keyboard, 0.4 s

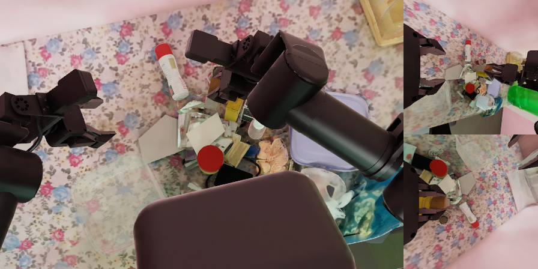R 31 954 345, -41 91 6, 19 3 98, 27. L -189 897 261, 55 80 24, 39 1 -92, 61. Camera 1088, 0 97 25, 100 0 0

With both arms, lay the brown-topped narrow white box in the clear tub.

R> a6 r14 s10 k1 q11 j19 x27 L> d46 f2 w9 i1 l4 x1
